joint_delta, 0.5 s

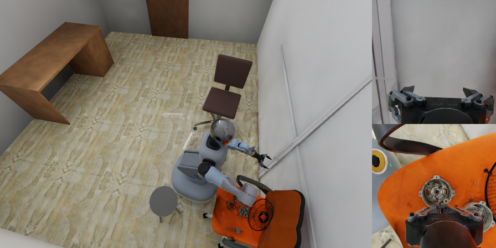R joints -114 -69 44 117 100 -21 -4, 344 -186 72, 0 6 -100, 93 -37 -2, 3. L joints 73 -80 -31 -116 -10 24 5, 544 199 169, 96 -16 -23, -16 -99 1, 103. Camera 20 -667 1760, -21 52 -83, 93 37 0

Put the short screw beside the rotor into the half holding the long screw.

R484487502501511508517497
